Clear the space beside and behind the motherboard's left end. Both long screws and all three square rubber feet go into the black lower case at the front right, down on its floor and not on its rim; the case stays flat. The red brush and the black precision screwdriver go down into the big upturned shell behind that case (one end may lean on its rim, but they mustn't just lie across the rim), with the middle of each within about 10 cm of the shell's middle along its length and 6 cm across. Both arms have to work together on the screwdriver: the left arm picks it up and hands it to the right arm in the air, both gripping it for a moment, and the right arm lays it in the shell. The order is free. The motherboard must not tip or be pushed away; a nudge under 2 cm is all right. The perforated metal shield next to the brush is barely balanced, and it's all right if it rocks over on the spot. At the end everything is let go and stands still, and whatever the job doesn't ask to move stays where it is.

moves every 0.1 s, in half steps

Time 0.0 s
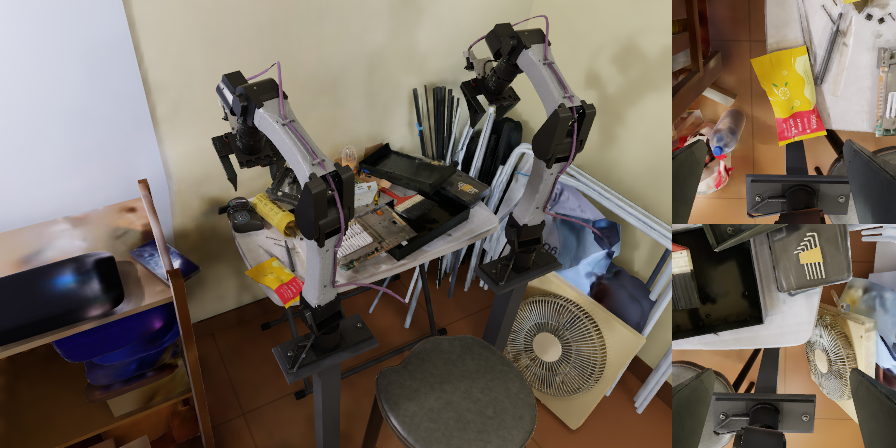C539 R604660556481588543589497545087 L455658486479588543589499546087

R479514502500500500460 L507518508498502499460
R458526505500498500460 L514536517496506498460
R439536508502498501462 L521550527498508499460
R437536509504502502484 L524548529500508500478
R438538507504506500491 L529546524499508502487
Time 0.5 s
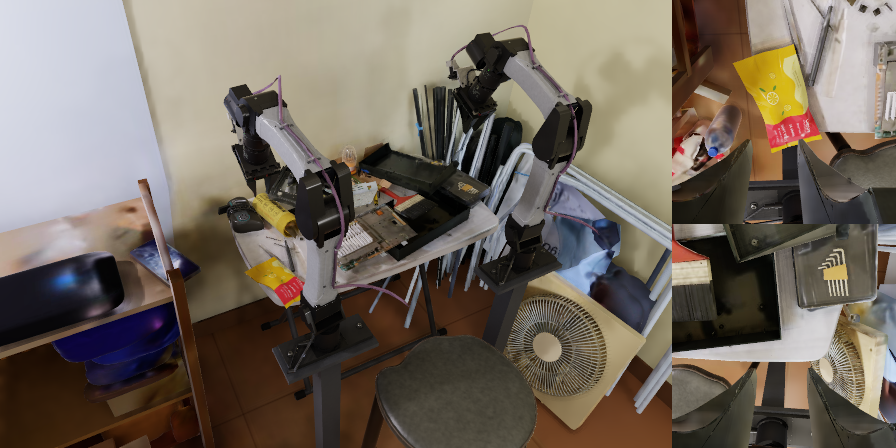C539 R593667556478589541586498550032 L458669491485590540591497541028

R439538508504506500500 L527542523501508503500
R439538510503508499500 L526544525501508503500
R440540512503508499500 L526544525501508503500
R437544513503506499500 L526546525500508500500
R437546513503506499500 L525546527500508500500
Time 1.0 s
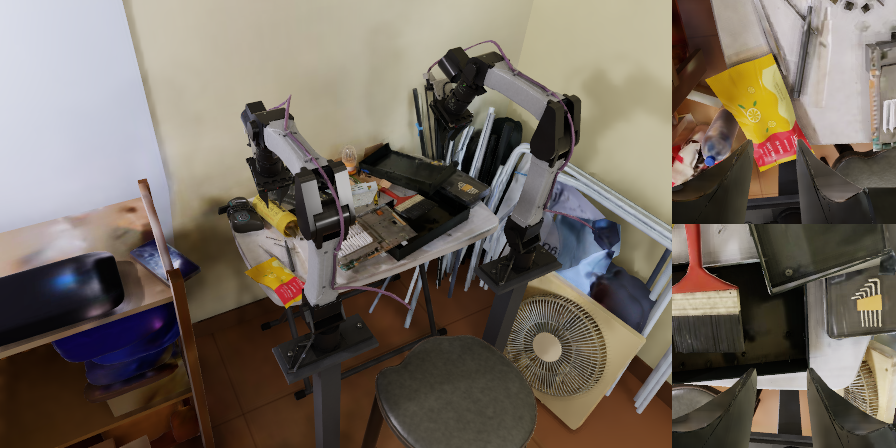C539 R580675557478588542586497552032 L464681496488592538594497535027

R437544513503506499500 L524546529500508500500
R437544513503506499500 L524552529497508501500
R437546513503506499500 L524556530497508501500
R434546514503506499500 L524562530496508500500
R435546513 L523562528495506498500
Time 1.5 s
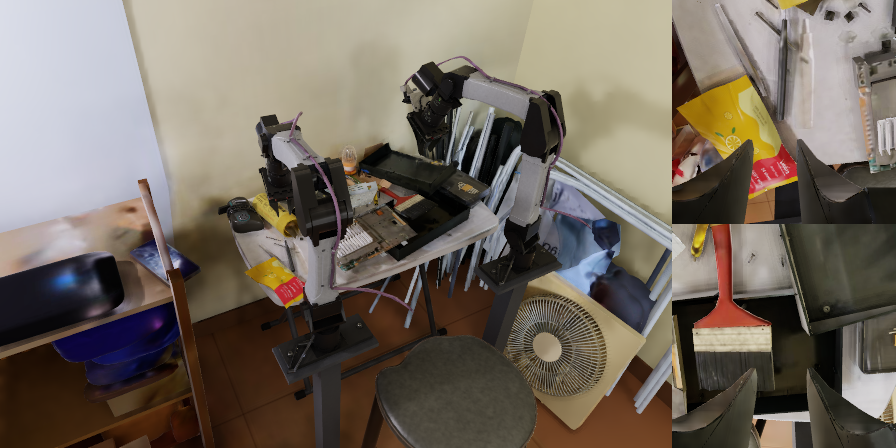C539 R564686559477588542585497553032 L470694502492592537596497528027

R434544514503506499500 L521564527495508498500
R437546513 L519564526495508498500
R439548514504504502500 L518566523495508498500
R443554514 L517568521496510498500
R451562511 L516570518496510498500
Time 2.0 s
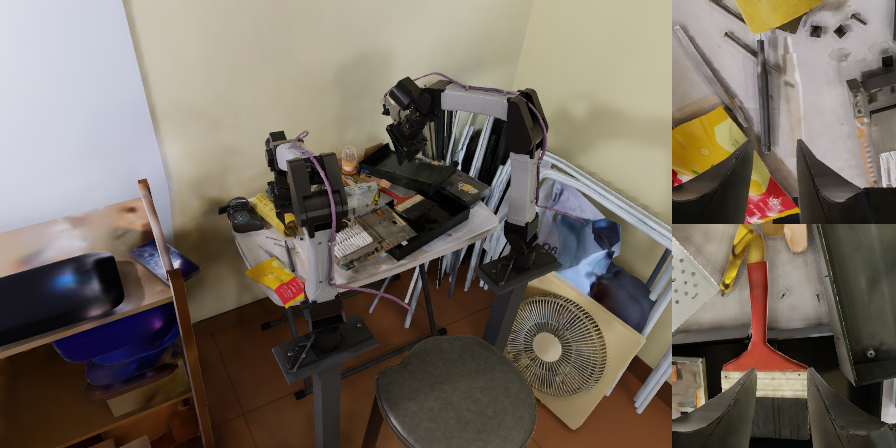C539 R551696561476587543584497554032 L473708507495594534597497523027

R464572508502502496500 L513566510495510498500
R475574506 L510558507495510498500
R487552505 L506540505498508499500
R491542500503500499500 L498532504499504502500
R489534500 L492528503501500503500
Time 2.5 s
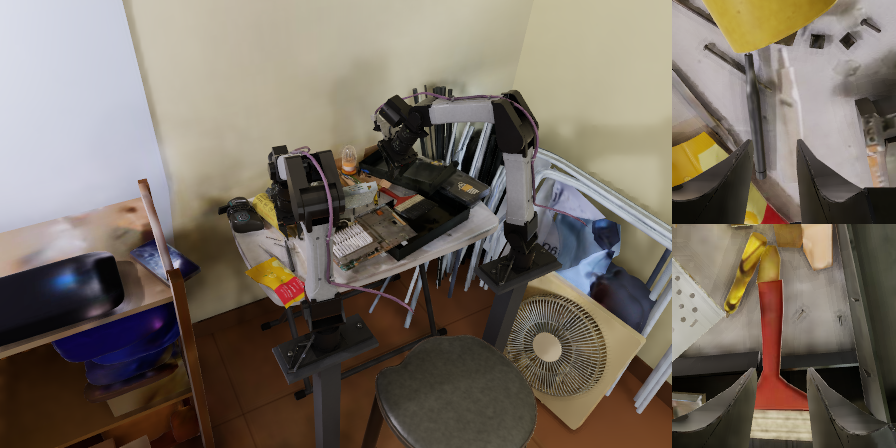C539 R547709561476587542584497555032 L474718507496595531598497522027

R493528497502498501500 L490524502
R492524494500496500500 L491522500498500504500
R489520495 L490518502500498504500
R485522493499494502500 L488516501
R486520492499494502500 L489514500
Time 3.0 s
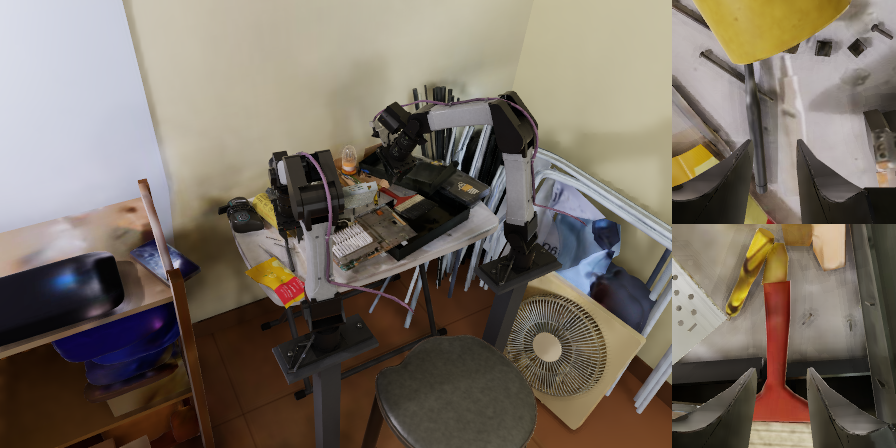C539 R546713560475587542583497556032 L473722507495595531597497522027

R488520492499494502500 L489514500499496502500
R488520492499494502500 L487514501
R488520492499494502500 L487516501
R488520492497494501500 L487516501500496504500
R489514495497494501500 L489512500
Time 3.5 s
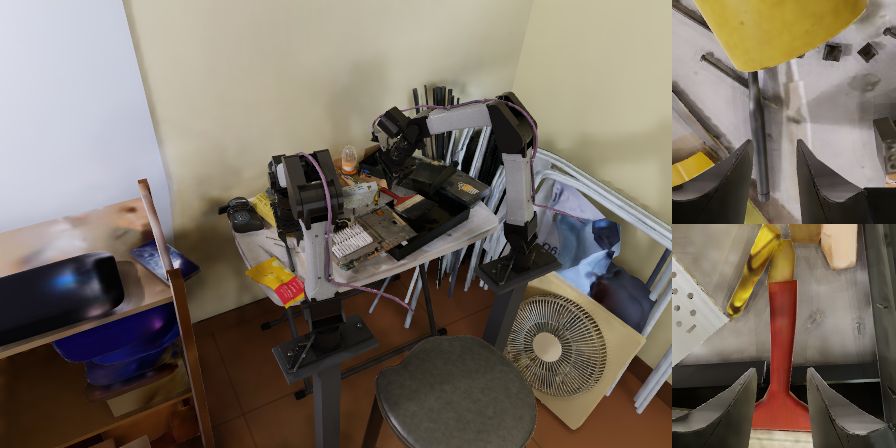C539 R545716559475587541582497557032 L473724507495595530597498523027

R488510497 L489506500
R490506498 L490504502
R490506498 L492502503
R492504499 L492502503
R492506499 L492502503
R492504499 L492502503
R492504499 L492502503
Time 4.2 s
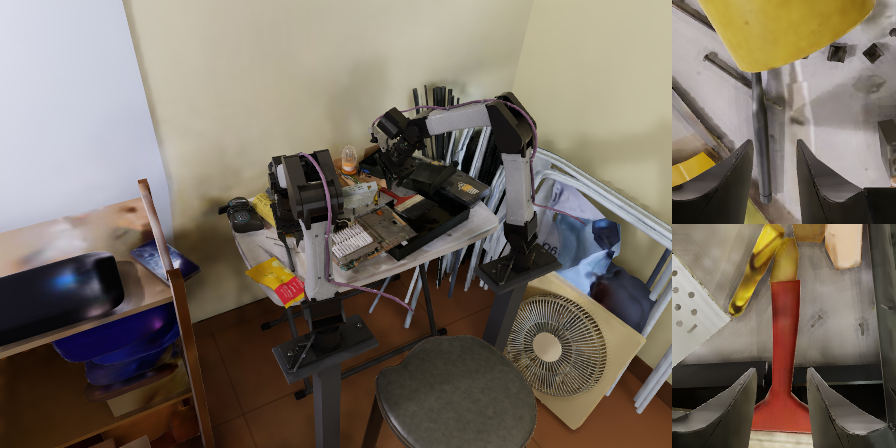C539 R545716559474588541582497558032 L472724507494595530597499523027

R492504499 L493502501
R492504499 L496502500
R492504499
R494504499
R496504498
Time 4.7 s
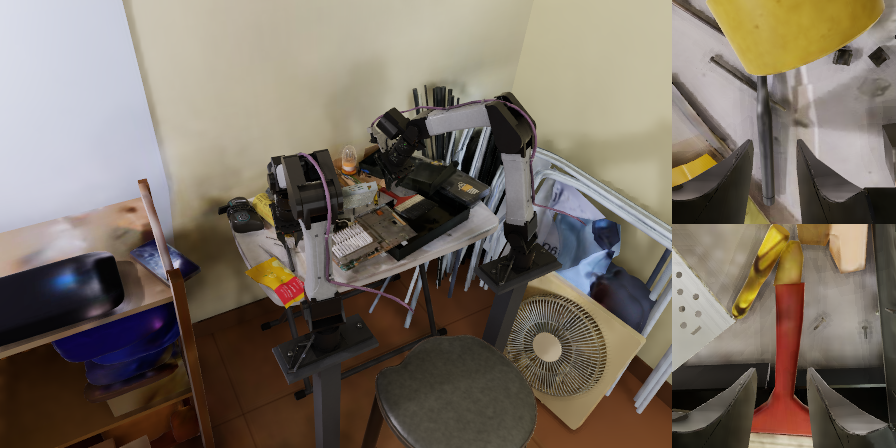C539 R544716559473587540581498558032 L471725507493595531597499524027

R498504499
hold
hold
R499516502500502500500 L496514494500498500500
R501528503500506500500 L495524487
R506532501499506497500 L495526482
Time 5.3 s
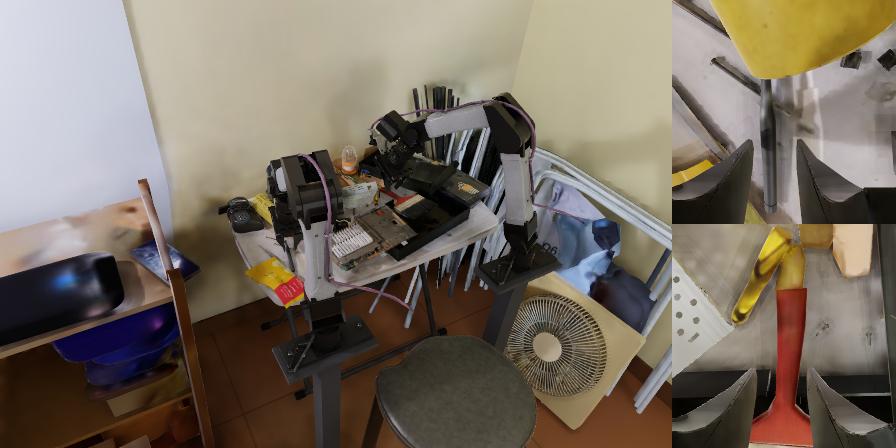C539 R544719559473587540581498559032 L471727506492595531597500525027

R506530501499506497500 L498520486498498499500
R504522502500508500500 L499514493
R503520503502508501500 L500512496
R505518502500508500500 L500510496
R505518504500508500500 L499510497
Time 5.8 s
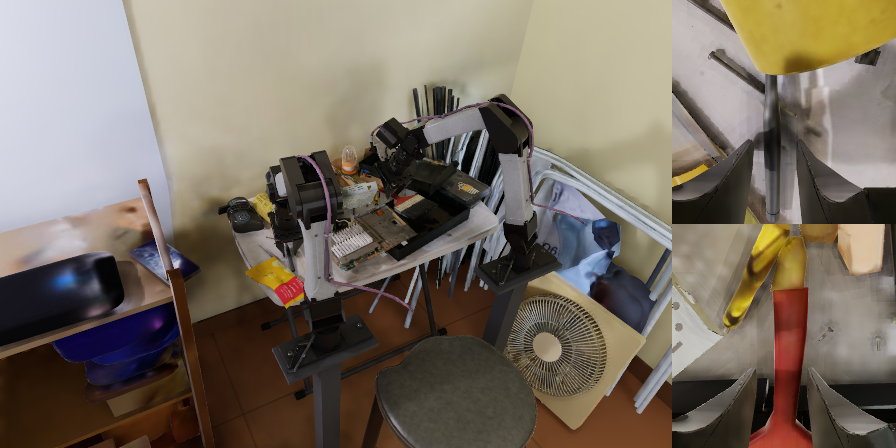C539 R545724558473588540582498558032 L470730504492595531597499526027

R505516504500506500500 L499512497
R505516504503506499500 L500516496
R505512504501506498500 L501516494
R504506506501506498500 L504516491
R504502506503506499468 L502516490496500498473
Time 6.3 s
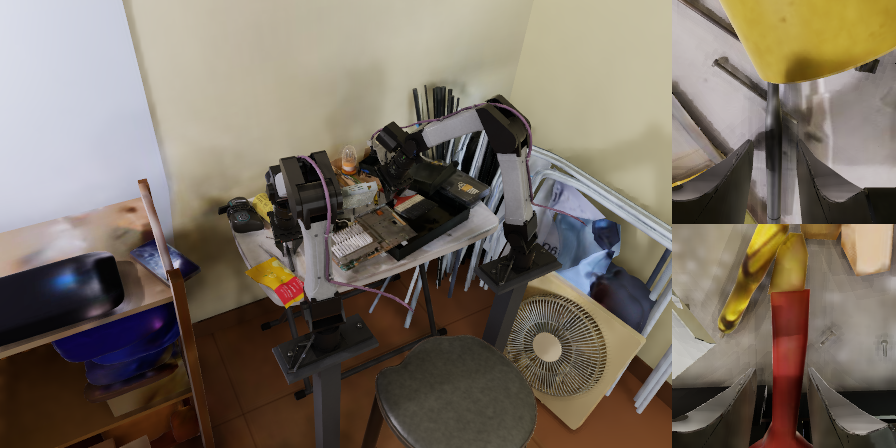C539 R545727558474588540582498558025 L470730505492594533597499526019

R502498505502506501468 L502516490496500498473
R504498506502506501483 L502516486494500499488
R504498506503506499483 L503516484492500499491
R504498506503506499483 L503516484492500499491
R504498506503506499490 L502516486494500499491
R504498506503506499490 L502516486494500499491
R504498506503506499490 L503516484492500499491
R504498506 L503516484492500499491
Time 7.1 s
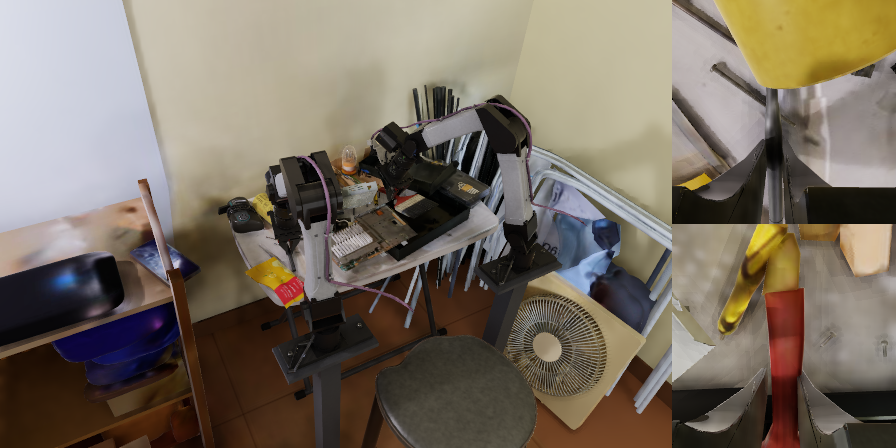C539 R545727558474588541582498557018 L470730506492594534596499526010

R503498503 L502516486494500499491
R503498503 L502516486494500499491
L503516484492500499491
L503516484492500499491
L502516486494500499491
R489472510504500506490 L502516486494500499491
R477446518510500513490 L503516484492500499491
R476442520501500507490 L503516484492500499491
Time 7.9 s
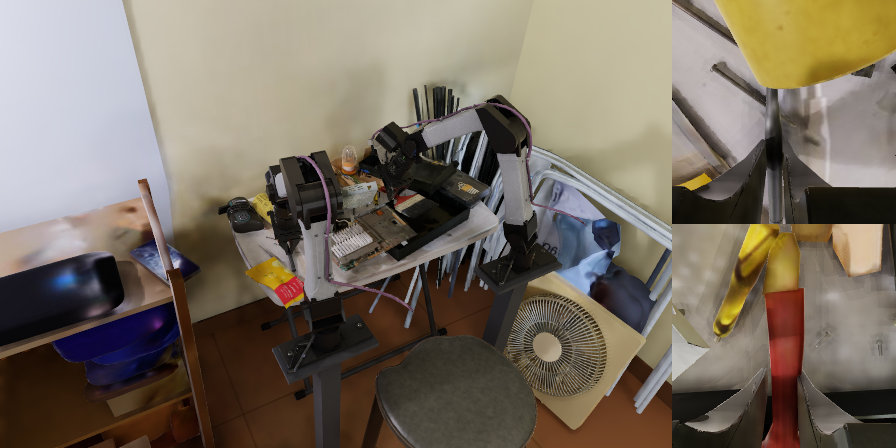C539 R545726559476588541583497555018 L470730506492594534596499526010

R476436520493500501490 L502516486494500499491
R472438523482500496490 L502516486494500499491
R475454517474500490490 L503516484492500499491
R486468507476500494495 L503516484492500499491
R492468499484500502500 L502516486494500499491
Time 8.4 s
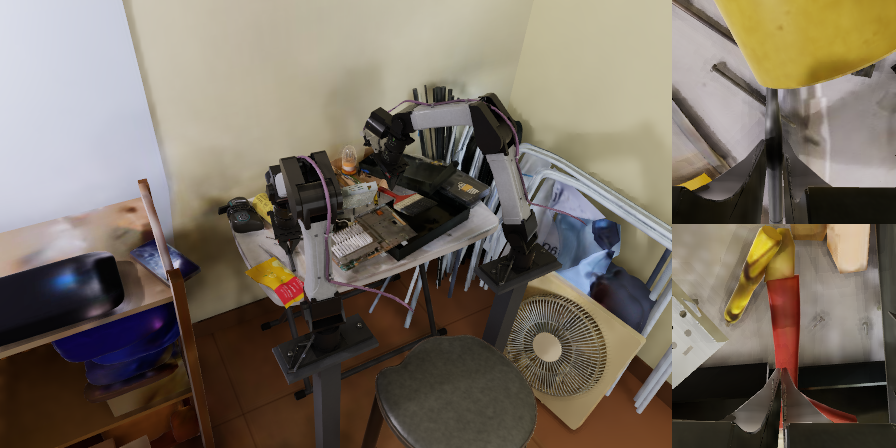C539 R544718560486594530583495556000 L470730506492594534596499526010

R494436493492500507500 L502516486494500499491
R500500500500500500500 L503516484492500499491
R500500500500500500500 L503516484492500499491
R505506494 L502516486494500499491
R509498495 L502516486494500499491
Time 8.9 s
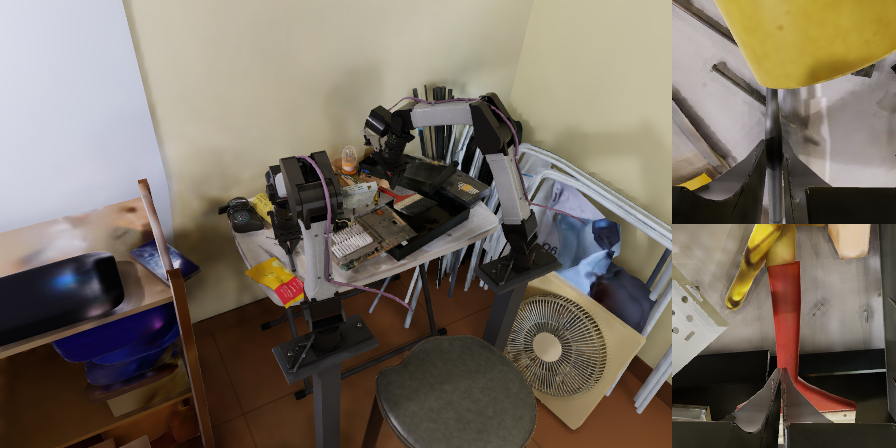C539 R545717559487595528583495556000 L470730506492594534596499526010

R503496499 L503516484492500499491
R503496499 L503516484492500499491
R504502500507498508532 L503516484494500499491
R507506503517496516532 L502516486494500499491
R513502499521494521522 L503516484492500499491
R513478501524492524500 L503516484492500499491
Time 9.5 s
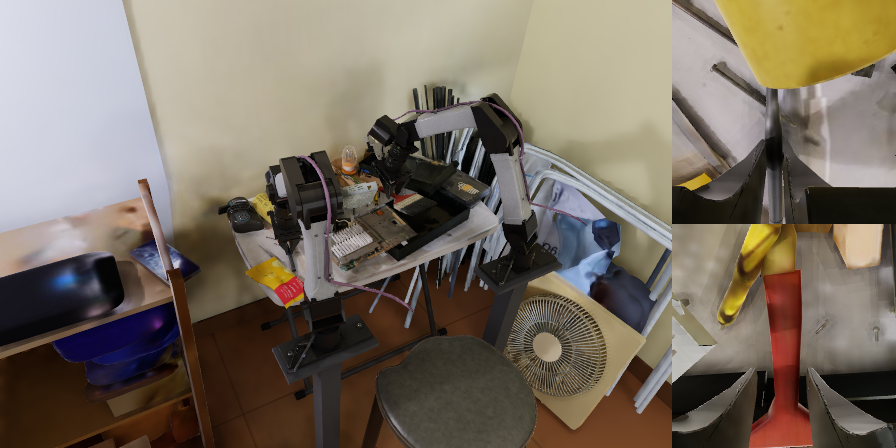C539 R545724558480592534583497556032 L470730506492594534596499526010

R507464503520492518500 L502516486494500499491
R507466503511494509500 L502516486494500499491
R503472503507496503500 L503516484492500499491
R500472504506496505500 L503516484492500499491
R500472504506496505500 L503516484494500499491
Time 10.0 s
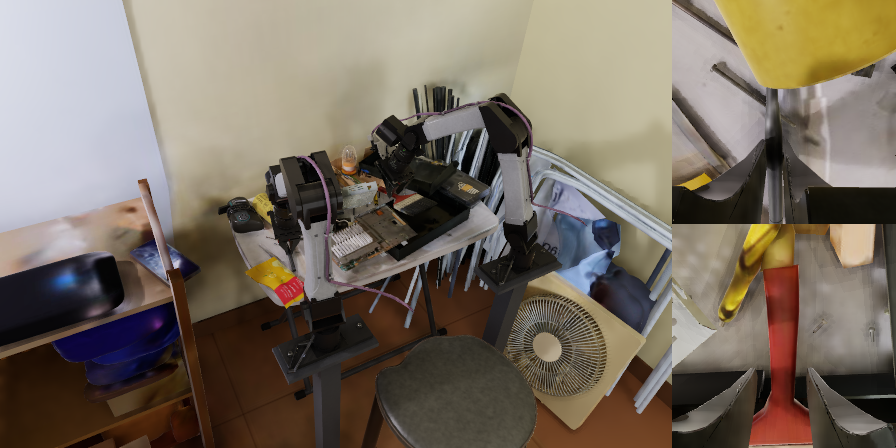C539 R546723558476589538582498557032 L470730506492594534596499526010

R502472505505496504500 L502516486494500499491
R499472506506496505500 L503516484492500499491
R498470505506496505500 L503516484492500499491
R498472504505498504500 L502516486494500499491
R500470504505498504500 L502516486494500499491
R499470506506498505500 L503516484492500499491
R499470506506498505500 L503516484492500499491
R500472504505498504500 L502516486494500499491
R500470504505498504500 L502516486494500499491
R499470506505498504500 L503516484492500499491
R499470506505498504500 L503516484492500499491
R499470506504498506500 L502516486494500499491
R498470505506498507500 L502516486494500499491
R498470504505496504500 L503516484492500499491
R498472504505496504500 L503516484492500499491
R498470504506498505500 L502516486494500499491
R498470504504498506500 L502516486494500499491
R500472504505498504500 L503516484492500499491
R498470505504498506500 L503516484492500499491
R498470504504498506500 L502516486494500499491
R498470504504498506500 L502516486494500499491
R498470504504496506500 L503516484492500499491
R498470504504496506500 L503516484492500499491
R497470503504496506500 L503516484494500499491
R496482505506496507500 L502516486494500499491
R492490507506496507500 L503516484492500499491
R495496506505496504500 L503516484492500499491
